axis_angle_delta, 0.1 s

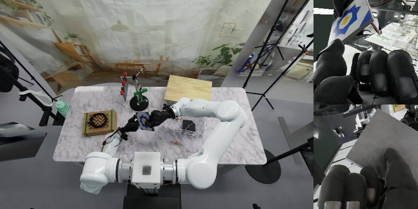R 314 23 357, 0 71 -70, 57 -58 -59, 6, tips 10 -133 189, 20 -140 179, 11 -119 113, 15 -111 103, 21 -115 96. L 350 103 259, -20 -53 82, 71 -66 -25, 30, tips -29 137 200, -22 165 201, -11 118 119, -7 115 105, 2 117 92. Camera -141 -50 1289, 52 2 -85, 2 -100 -1

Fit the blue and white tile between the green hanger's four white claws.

right position: 0.0 0.0 0.0; rotation: -0.08 0.87 -0.49 0.1; gripper: 0.0; thumb: 0.0 0.0 0.0; index: 0.0 0.0 0.0; middle: 0.0 0.0 0.0; little: 0.0 0.0 0.0
left position: -0.2 -0.8 1.0; rotation: -0.04 0.74 0.67 0.1; gripper: 2.9; middle: 0.0 0.0 0.0
